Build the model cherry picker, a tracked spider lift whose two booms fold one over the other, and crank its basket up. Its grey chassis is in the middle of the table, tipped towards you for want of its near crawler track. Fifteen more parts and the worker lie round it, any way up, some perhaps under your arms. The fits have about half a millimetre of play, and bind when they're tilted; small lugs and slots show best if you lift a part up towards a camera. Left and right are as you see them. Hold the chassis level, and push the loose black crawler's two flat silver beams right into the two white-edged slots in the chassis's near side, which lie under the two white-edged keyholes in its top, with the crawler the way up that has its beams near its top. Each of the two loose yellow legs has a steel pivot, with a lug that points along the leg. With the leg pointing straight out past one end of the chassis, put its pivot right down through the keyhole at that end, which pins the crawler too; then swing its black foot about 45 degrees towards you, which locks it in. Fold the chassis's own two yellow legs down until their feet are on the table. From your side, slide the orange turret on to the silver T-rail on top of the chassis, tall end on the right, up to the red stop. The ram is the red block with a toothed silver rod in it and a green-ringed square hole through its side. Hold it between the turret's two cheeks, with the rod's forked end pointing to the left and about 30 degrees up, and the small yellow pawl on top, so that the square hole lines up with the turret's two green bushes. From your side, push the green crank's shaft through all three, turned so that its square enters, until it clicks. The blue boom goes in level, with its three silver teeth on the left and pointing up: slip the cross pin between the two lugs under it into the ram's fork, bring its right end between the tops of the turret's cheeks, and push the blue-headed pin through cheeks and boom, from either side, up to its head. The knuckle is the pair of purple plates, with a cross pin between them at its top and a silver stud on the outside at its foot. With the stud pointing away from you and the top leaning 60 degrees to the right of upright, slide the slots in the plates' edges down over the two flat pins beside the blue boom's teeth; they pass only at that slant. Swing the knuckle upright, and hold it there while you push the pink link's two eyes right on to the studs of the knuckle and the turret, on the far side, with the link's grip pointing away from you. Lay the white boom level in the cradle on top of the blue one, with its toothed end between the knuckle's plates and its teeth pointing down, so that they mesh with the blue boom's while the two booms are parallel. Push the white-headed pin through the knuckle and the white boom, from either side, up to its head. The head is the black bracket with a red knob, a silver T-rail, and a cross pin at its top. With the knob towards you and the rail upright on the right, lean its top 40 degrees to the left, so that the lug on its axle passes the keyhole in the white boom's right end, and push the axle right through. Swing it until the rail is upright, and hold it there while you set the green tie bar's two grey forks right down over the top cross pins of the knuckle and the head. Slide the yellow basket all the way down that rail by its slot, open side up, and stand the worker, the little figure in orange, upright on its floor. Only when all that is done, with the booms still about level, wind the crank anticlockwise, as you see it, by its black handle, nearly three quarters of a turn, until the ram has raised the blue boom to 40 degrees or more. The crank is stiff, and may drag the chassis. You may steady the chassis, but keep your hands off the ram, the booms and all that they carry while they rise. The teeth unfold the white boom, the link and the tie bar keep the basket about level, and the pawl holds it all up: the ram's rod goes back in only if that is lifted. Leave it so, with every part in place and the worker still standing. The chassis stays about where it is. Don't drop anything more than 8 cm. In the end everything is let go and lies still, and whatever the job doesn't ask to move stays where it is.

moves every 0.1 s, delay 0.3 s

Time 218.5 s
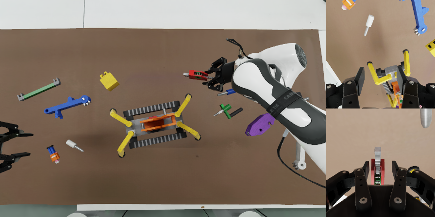C584 R546682306449586509482500402048e598572196 L403624240532595502514493599053e411549122

R502497498
R502498497
R502498496
R502498496
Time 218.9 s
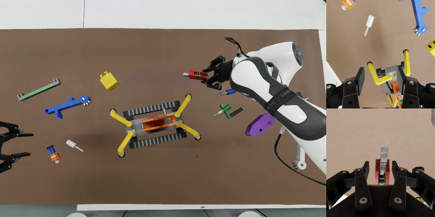C584 R546682308449585510482500402048e598574197 L403624240532595502514493599053e411549122

R502498496
R502498496
R501498496
R501498496
R501498496
R501498496
R501499496
R501500496
R500500497
hold
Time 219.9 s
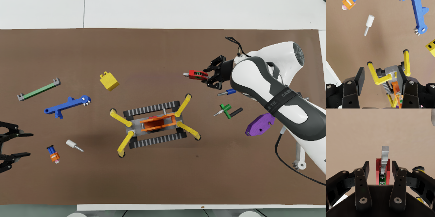C584 R546682308449586510482500402048e598573197 L403624240532595502514493599053e411549122

hold
hold
R500501501500500500460
R500501501500500500460
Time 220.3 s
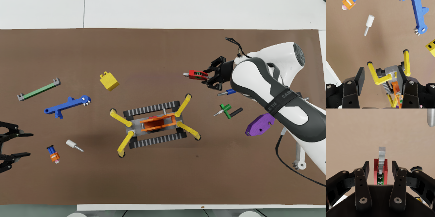C584 R546682307449586509482500402048e598573196 L403624240532595502514493599053e411549122

R500501501500500500460
R500500501500500500468
R500500501500500500475
R500500501500500500475
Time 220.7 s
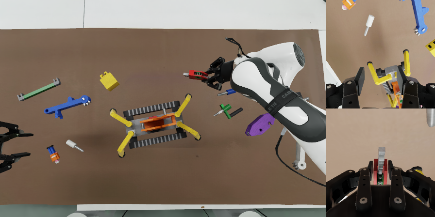C584 R546682307449586509482500402025e598573196 L403624240532595502514493599053e411549122

R500500501500500500475
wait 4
R500498501
R500495501
R500487501
R500480501
R499468501
R499459502
